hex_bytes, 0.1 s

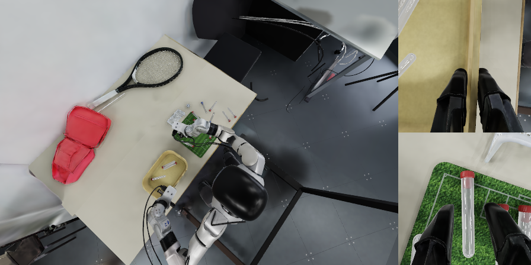R -108 863 213, -50 85 16, 33 2 95, 30. L -140 830 -103, 24 83 50, 83 9 -54, 5. Camera 880, 0 97 24, 100 0 0

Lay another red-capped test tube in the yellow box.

7FD8077FD7F58097FDC85800800800800800800FFF
